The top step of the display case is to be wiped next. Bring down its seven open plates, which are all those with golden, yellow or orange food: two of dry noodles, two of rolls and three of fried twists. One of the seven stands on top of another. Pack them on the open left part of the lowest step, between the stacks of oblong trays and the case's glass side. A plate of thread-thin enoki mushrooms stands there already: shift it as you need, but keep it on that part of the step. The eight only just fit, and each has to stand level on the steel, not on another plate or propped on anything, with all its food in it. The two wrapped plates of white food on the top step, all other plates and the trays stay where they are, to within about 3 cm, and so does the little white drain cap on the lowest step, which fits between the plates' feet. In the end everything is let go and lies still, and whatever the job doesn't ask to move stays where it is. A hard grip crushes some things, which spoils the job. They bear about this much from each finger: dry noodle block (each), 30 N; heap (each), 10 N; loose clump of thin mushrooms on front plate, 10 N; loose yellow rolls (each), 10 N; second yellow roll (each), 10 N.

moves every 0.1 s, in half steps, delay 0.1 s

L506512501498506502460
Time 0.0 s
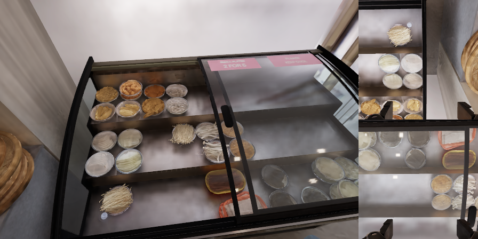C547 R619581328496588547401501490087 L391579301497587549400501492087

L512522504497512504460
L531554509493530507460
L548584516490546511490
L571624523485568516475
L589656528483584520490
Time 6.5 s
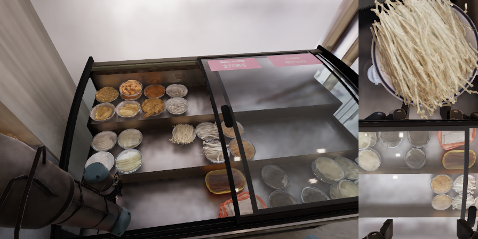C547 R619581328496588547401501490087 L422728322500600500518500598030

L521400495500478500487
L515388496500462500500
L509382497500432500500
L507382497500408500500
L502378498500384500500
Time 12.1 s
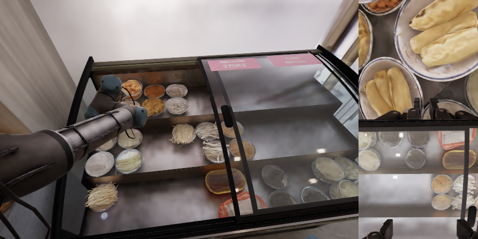C547 R619581328496588547401501490087 L404674413466590527570544444017

L495512505
L497506504
L499502504
hold
hold
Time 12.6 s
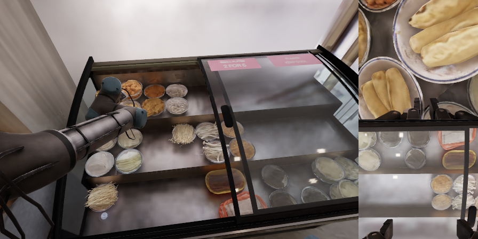C547 R619581328496588547401501490087 L403676414466590527570544444017

hold
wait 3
L500500500500500500483
L500498498500500500483
L500498498500500500483
L500498500
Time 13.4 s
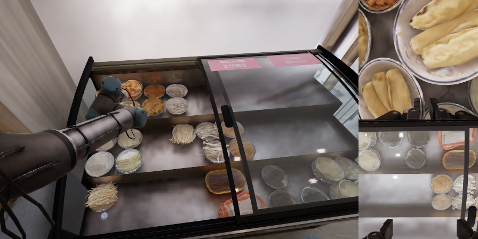C547 R619581328496588547401501490087 L403676414466590527570544444011

L499482494500500500495
L500468488500500500495
L501456484500500500495
L503450482
L502460486
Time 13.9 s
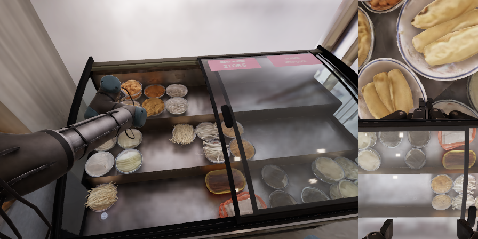C547 R619581328496588547401501490087 L403673413465590527570544444005

L504472490
L503482494
L503490496
L500494498
hold
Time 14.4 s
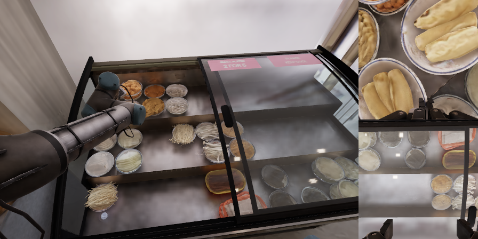C547 R619581328496588547401501490087 L403669411466590527570544444005

hold
hold
hold
hold
hold
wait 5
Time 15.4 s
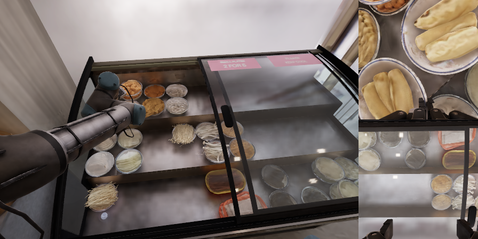C547 R619581328496588547401501490087 L403669411466590527570544444005

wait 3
L506500487500494500495
L510502475500490500495
L524506435500474500495
L536508400500462502495
L549512354500442502495
L559516319500428502495
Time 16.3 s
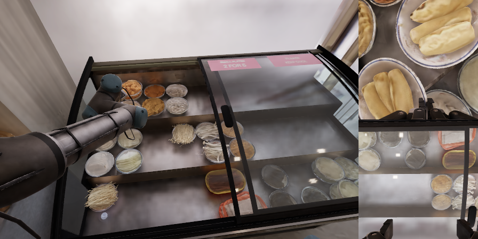C547 R619581328496588547401501490087 L406670403462590523576544453005

L565518292502418500495
L566520275502410500495
L563520265502406502495
L562522261500404502495
L557522256500402502495
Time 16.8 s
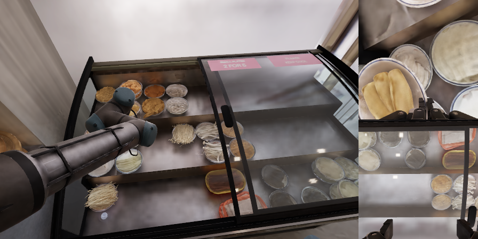C547 R619581328496588547401501490087 L416673371456590505589544491005

L553522255500402502495
L544534260500406502495
L537548265500408502495
L523576287500420502495
L514600306500430502495
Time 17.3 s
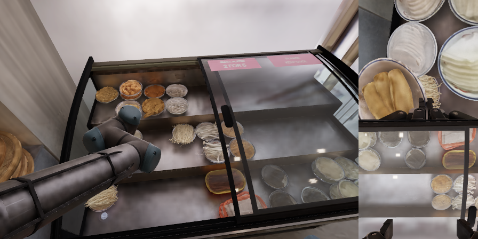C547 R619581328496588547401501490087 L423678339458590485584544530005

L502626344500446500495
L495646376500460500495
L488652399500474500495
L481656412500486500495
L476638407500492500495
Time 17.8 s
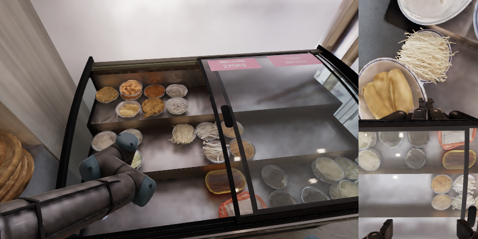C547 R619581328496588547401501490087 L423699315464590474573544553005

L473618401
L475604403
L477596411
L484590435
L491586456
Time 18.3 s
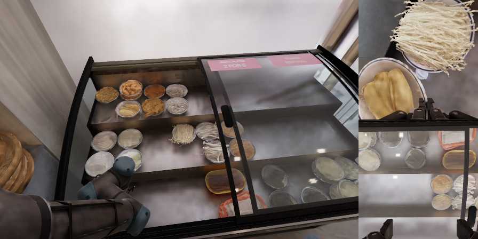C547 R619581328496588547401501490087 L420715303465590474572544554005

L494572473
L496558485
L497540491
L499524494
L499514496
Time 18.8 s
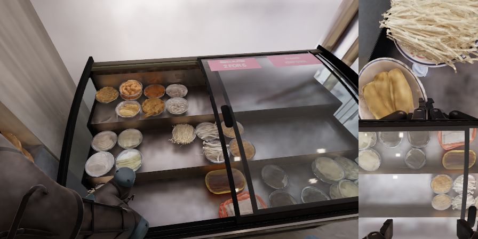C547 R619581328496588547401501490087 L419725299465590474572544554005

L501506496
L500504498
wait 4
L499502496
L499500496
L499500496
L499500496
L499500496
L500500498498500502514
L502500498498500502506
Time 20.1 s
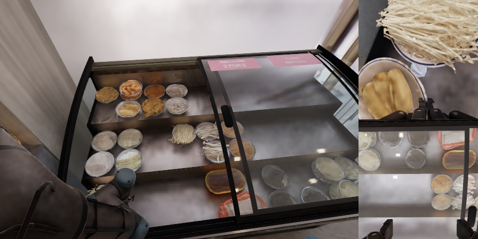C547 R619581328496588547401501490087 L419726300465590474572544554005

L506488501498500502506
L511476506500500500506
L517436519500510500494
L521398532500520500500
L516352553500548500500
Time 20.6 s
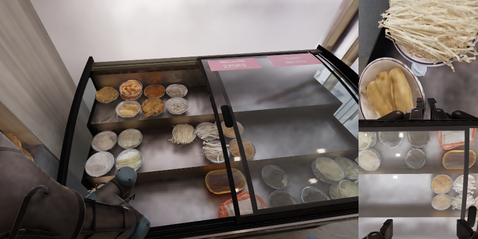C547 R619581328496588547401501490087 L420722301464589474573545552011

L509318574500570500500
L500302601500596500500
L495296625500614500500
L488310652500628500500
L487324672500638500500
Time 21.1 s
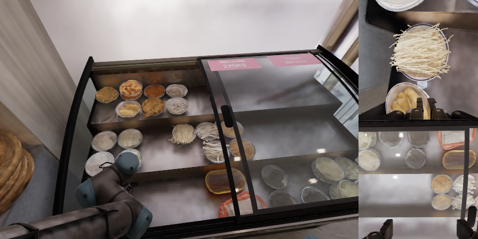C547 R619581328496588547401501490087 L421695315457590492588544516010

L484350692500642502500
L484372706502646502500
L482396718502646502500
L481412726502648502500
L481422736502652502500
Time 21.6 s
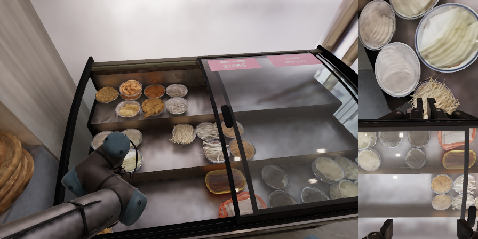C547 R619581328496588547401501490087 L420677340461590519580543459010

L480430746502658502500
L480432756504664503500
L479430766504670501500
L478434772506672501500
L477436776506674501500
